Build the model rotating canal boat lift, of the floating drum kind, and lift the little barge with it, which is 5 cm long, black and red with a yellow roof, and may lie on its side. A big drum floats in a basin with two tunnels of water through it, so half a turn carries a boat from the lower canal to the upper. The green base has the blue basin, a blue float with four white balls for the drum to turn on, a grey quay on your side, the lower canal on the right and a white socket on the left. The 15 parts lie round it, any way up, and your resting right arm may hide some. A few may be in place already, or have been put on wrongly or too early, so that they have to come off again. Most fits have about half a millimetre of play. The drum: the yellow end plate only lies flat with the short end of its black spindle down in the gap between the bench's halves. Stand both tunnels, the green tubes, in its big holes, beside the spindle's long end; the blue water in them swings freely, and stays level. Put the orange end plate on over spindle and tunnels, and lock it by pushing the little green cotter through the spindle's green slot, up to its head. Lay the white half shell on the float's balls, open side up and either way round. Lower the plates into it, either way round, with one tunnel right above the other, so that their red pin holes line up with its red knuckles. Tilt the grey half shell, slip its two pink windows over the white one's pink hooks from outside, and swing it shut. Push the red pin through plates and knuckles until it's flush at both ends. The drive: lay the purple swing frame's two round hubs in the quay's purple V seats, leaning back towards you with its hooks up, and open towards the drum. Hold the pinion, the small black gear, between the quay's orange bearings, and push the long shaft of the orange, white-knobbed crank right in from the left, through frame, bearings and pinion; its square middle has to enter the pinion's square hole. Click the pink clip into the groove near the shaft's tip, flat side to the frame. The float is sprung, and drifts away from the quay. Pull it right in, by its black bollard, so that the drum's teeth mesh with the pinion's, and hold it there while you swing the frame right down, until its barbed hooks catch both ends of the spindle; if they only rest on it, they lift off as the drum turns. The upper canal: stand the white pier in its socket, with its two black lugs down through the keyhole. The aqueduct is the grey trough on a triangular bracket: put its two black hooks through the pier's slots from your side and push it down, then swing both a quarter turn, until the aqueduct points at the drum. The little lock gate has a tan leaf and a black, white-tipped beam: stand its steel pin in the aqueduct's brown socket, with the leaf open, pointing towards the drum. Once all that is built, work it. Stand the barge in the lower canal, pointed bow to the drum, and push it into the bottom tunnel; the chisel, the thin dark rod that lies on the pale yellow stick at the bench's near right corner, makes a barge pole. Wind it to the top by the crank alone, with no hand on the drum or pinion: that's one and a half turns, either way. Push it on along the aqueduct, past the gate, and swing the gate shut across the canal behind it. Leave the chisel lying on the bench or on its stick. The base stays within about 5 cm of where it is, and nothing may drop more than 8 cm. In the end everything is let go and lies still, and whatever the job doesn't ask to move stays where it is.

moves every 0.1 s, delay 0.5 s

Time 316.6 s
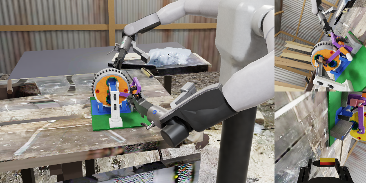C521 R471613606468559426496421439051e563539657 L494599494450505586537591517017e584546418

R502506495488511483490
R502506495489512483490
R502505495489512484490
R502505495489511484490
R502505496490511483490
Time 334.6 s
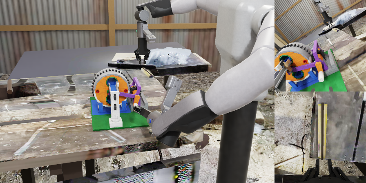C521 R509618673501599488405497468018e583532665 L503617513470520593585551516033e573551424

hold
R501506500 L498501506
R501512500 L496503512
R501515499 L495503515
R501515500 L495503514
R501509500 L497502508
R501504501501500499490 L497502507
R500501500501500499490 L496503508
R500501500500500499494 L496503510
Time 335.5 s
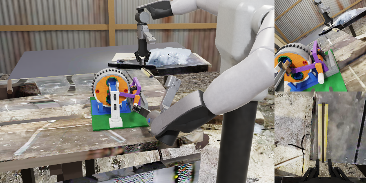C521 R509621673501599487405497468018e582532665 L502618516470520593585550516033e572552425

L497503509
R501501501e502505501 L497502508
R501501500e502505501 L496502507
R501503500 L497501506
R501502501 L497501505e500506502
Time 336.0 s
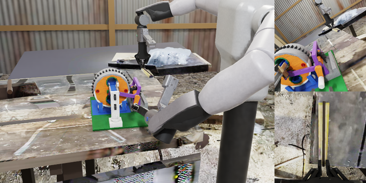C521 R509624673502599488405498468008e581532665 L501619521471520593585550516033e569553427

L497501505e500506502
L498502505
L498502505
L497502505
L497501505
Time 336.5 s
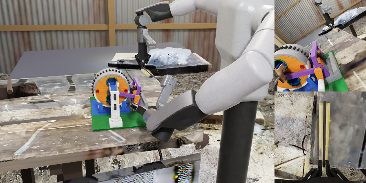C521 R510625673502599488405498468007e581533665 L500619524471520593585551516033e567554428

L497502505
L497501505
L497501505
L497501505
L497502505
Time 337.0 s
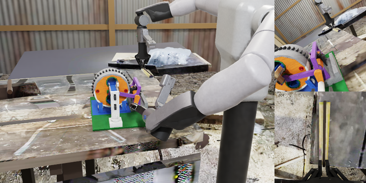C521 R509625673502599488405499468007e581533665 L499620526471520594585551516033e567556429

L498502505
L498501503500500499468
L498500501500501500468
L498500500499500500480
L499500500499500500485
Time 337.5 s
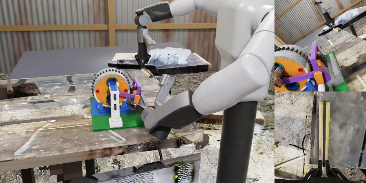C521 R509625673502599488405498468007e581533665 L499620528471520594585551516033e566556430

L499500500500500500485
L499500500500500500485
R500500500500500500493
R500500500500500500493
R500500500500500500495
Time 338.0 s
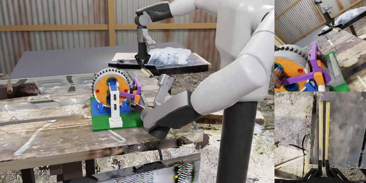C521 R509625673502599488405498468007e581533665 L498621529471520594585550515016e565557431

R500500500500500500495
R500500500500500500495
hold
hold
hold
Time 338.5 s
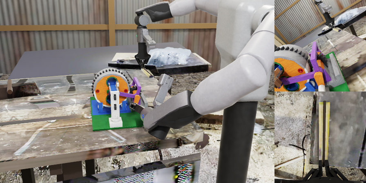C521 R509625673502599488405498468005e581533665 L498621529471520594585550515016e565557431

hold
R500492500 L498500500
R500484500 L497499499
R484476488498502506495 L496499499
R470472477496503512495 L496498499
R464474468496502512495 L495498499
R465478465497502510495 L495497499
R465482460498502508495 L496498499
R466484458498501508495 L497498499
R467487457498501507495 L498499499
R468489457498501507495 L498499500
